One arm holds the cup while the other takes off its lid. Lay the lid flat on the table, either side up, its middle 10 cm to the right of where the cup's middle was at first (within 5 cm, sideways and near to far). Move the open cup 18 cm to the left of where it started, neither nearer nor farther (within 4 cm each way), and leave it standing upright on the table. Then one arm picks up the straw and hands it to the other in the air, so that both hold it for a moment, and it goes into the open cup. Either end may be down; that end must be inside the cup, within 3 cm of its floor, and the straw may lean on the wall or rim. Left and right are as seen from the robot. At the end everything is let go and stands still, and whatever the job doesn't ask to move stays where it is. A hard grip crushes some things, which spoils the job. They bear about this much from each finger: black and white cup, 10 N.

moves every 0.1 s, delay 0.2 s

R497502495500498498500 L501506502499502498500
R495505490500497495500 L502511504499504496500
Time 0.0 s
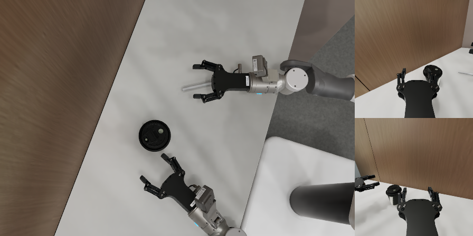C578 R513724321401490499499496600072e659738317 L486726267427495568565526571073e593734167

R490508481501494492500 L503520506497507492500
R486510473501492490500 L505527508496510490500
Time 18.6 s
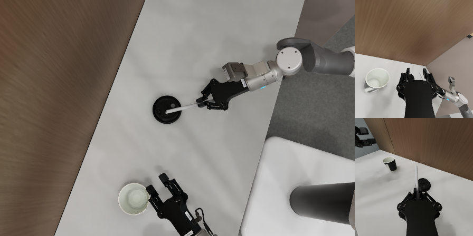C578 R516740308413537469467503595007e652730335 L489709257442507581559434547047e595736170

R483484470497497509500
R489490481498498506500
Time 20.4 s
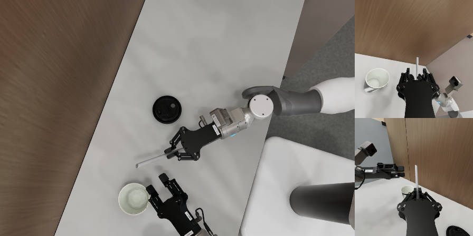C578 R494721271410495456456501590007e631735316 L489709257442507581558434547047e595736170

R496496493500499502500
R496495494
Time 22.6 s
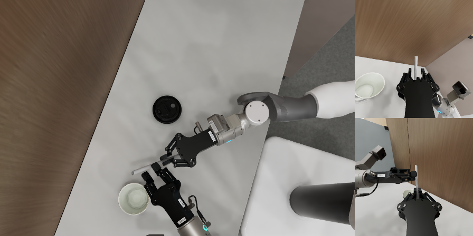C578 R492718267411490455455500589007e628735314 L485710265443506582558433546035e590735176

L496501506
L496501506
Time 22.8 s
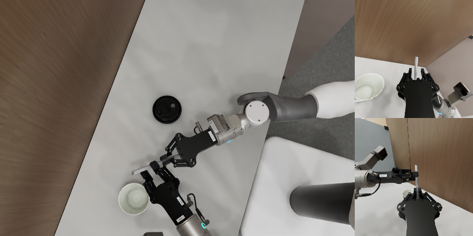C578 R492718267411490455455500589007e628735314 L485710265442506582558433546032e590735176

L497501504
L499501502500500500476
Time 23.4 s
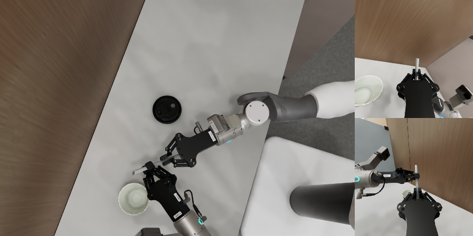C578 R492718267411490455455500589007e628735314 L483710267442506581558433546009e588734178

hold
hold
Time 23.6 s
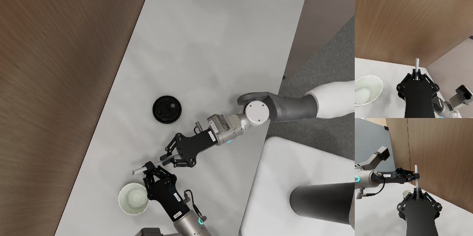C578 R492718267411490455455500589007e628735314 L483710267442506581558433546008e588734178

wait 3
R501500500500499501538
R501500500500499501538
R500501501500500500527
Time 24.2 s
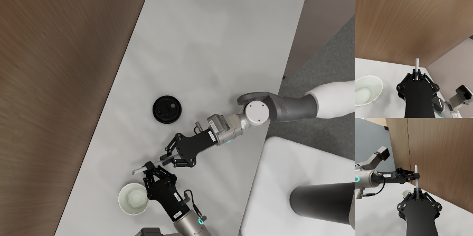C578 R492718267411490455455500589012e628735314 L483710267442506581558433546008e588734178

R500500500500500500508
hold
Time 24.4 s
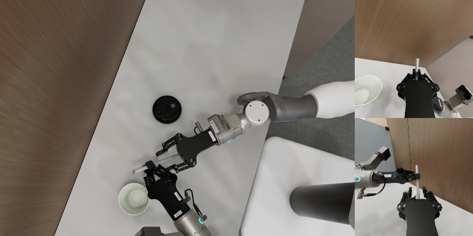C578 R492718267411490455455500589040e628735314 L484710268443506582558433546008e588734178

hold
hold
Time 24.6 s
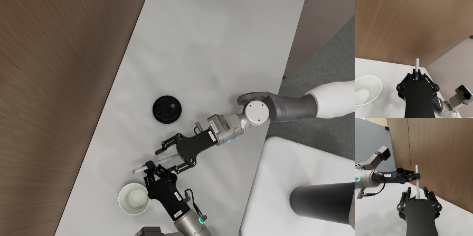C578 R492719267411490455455500589044e629735314 L484710268443506582558433546008e588734178

R507500504 L493497492499500502500
R514501508 L486494486498500504500
R520503510 L478491479497499506500
R522504511 L475488476497500507500
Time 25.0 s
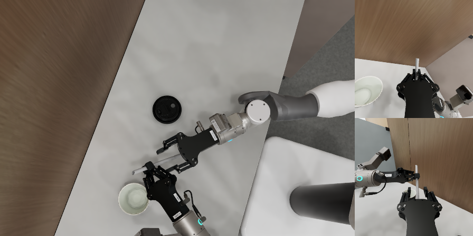C578 R493718268411490455455500589044e630735315 L482710266443505582560434546008e587734177

R521503511 L474488476496500506500
R516502508 L474488475496499506500
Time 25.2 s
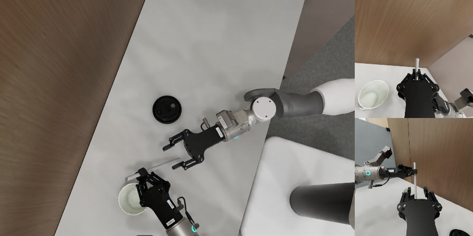C578 R498719270411490455455500589044e634736316 L478708262443504582563438547008e584732174

R512501506 L474488475497499507500
R511502505 L473488474496499507500
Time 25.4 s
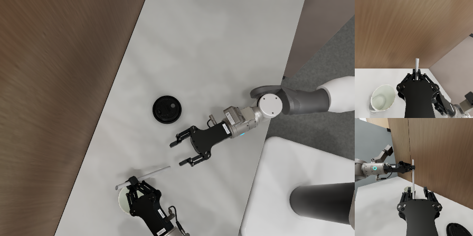C578 R501719272411490455455500589044e638736318 L473706257443504582565442548008e581729172

R507501504 L482493484497499504500
R503501501 L482499484498499504500
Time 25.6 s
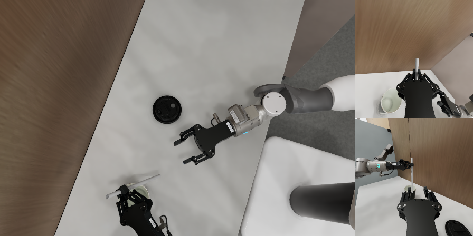C578 R504720274411490455455500589044e641737319 L467703251442503582568447550008e577726169

L478505480498500505500
L475506476497500504500
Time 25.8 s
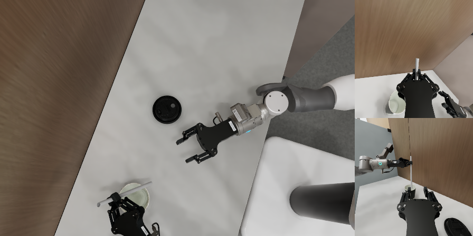C578 R505720274411490455455500589044e642737319 L464702249442502581569449551008e575724168

L486518486
L494530495
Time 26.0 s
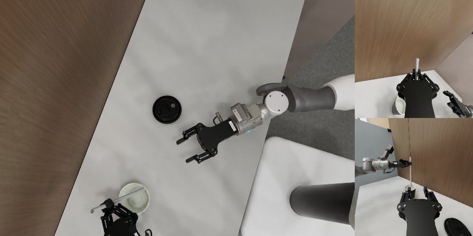C578 R505720274411490455455500589044e642737319 L460704245442501582571452551008e573722166

L499536499
L500525500
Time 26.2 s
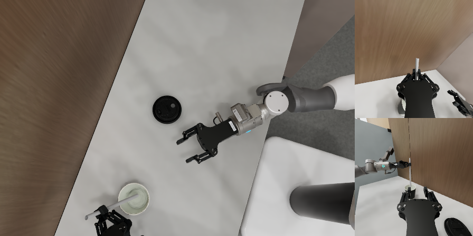C578 R505720274411490455455500589044e642737319 L457709242442501581572454552008e572721166

L500520500
L500519501
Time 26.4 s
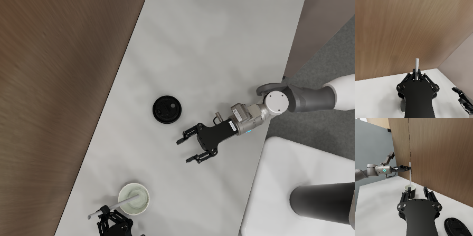C578 R505720274411490455455500589044e642737319 L457714242442502581572454552008e572721166

L500520501
L500516501
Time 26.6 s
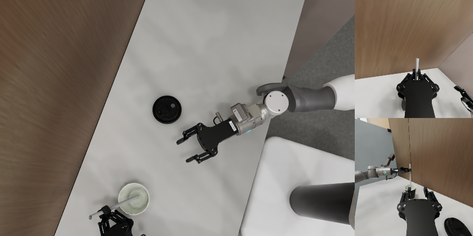C578 R505720274411490455455500589044e642737319 L457717242442501581572454552008e573722166

L500511501
L501509501
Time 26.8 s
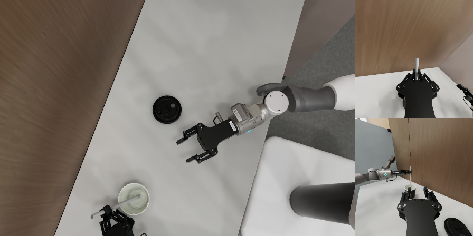C578 R505720274411490455455500589044e642737319 L457721242442502581572454552008e573722167

L501509501
L500510501
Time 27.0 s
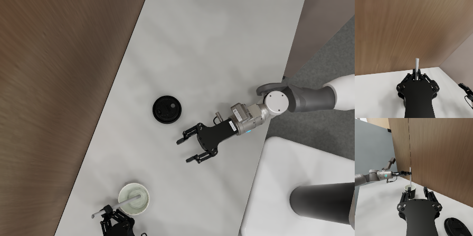C578 R505720274411490455455500589044e642737319 L457723242442502581572454552008e573722167

L500509501
L500508501
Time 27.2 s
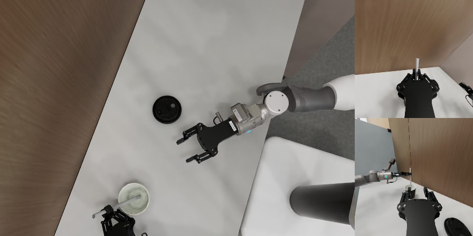C578 R505720274411490455455500589044e642737319 L457724242442502581572454552008e573722168

L500505501
L500503501
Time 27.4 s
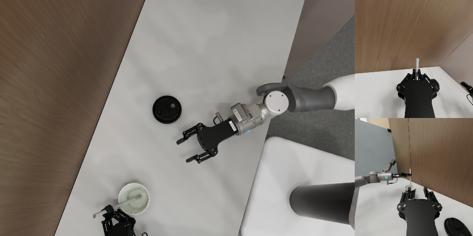C578 R505720274411490455455500589044e642737319 L457726242442502581572453552008e573723168

hold
hold
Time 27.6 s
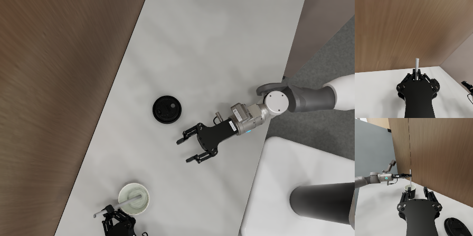C578 R505720274411490455455500589044e642737319 L457727242442502581572453552008e573723168

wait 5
L500499500500500501540
L500500500500500500540
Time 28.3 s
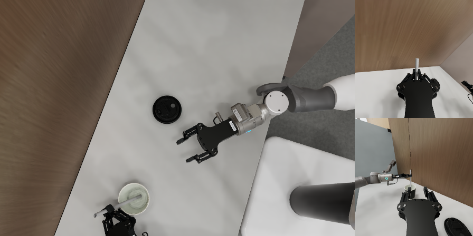C578 R505720274411490455455500589044e642737319 L457727242442502581572453552008e573723168

L500500500500500500540
L500500500500499500524
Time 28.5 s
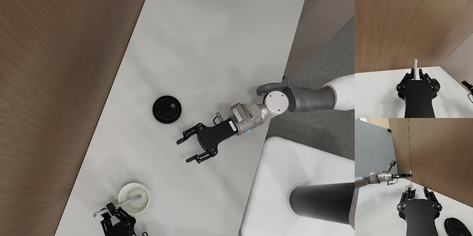C578 R505720274411490455455500589044e642737319 L457727242442502582572454552038e573723168

L500500500500499500512
hold
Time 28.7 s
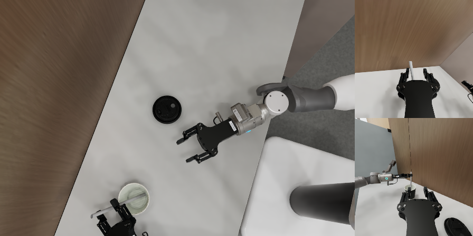C578 R505720274411490455455500589044e642737319 L457727242442502581572454552054e573723168

hold
hold
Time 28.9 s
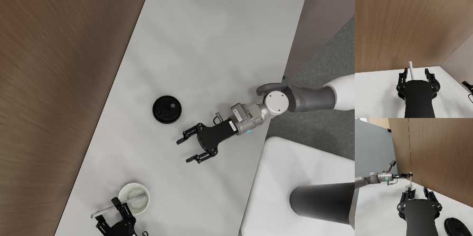C578 R505720274411490455455500589044e642737319 L457727242442502581572454552061e574723168

hold
L503499495
L507498489
L512496479
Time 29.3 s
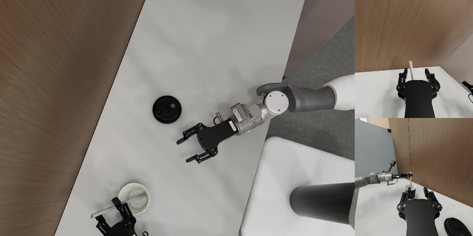C578 R505720274411490455455500589044e642737319 L458727242442502581572454552061e574723168

L514494475
L510496480
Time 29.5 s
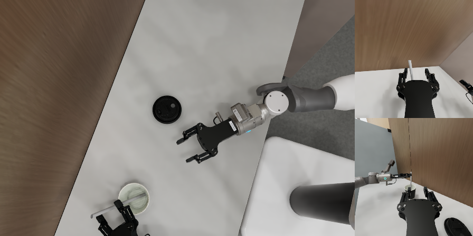C578 R505720274411490455455500589044e642737319 L459726240442501581572453552061e576724166

L511489484
L513479483
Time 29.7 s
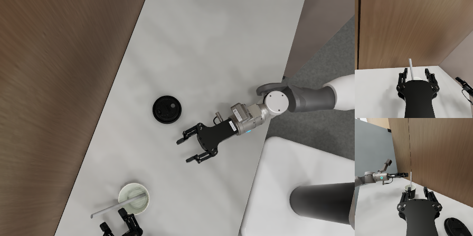C578 R505720274411490455455500589044e642737319 L462725235442501581572454552061e579724162

L510479487
L506486492
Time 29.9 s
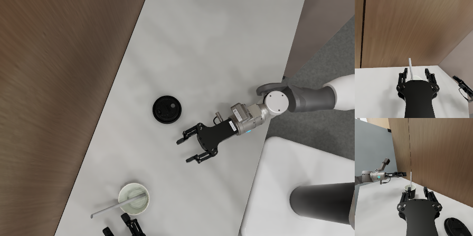C578 R505720274411490455455500589044e642737319 L465721231442502581571453552061e581724158

L503494497
L501498498
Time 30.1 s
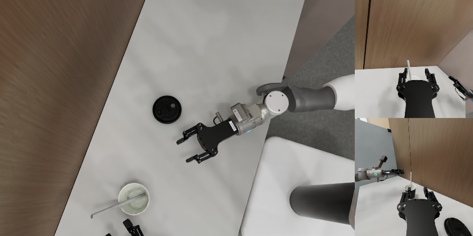C578 R505720274411490455455500589044e642737319 L466718230442501581571454552061e582724156

hold
hold
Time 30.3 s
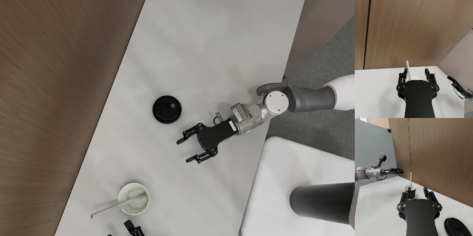C578 R505720274411490455455500589044e642737319 L467717229442501581572454552061e583724156

hold
hold
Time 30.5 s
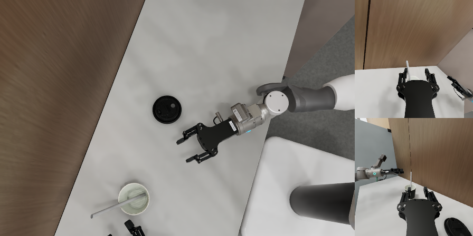C578 R505720274411490455455500589044e642737319 L467717230442501581572454552061e583724156

hold
hold
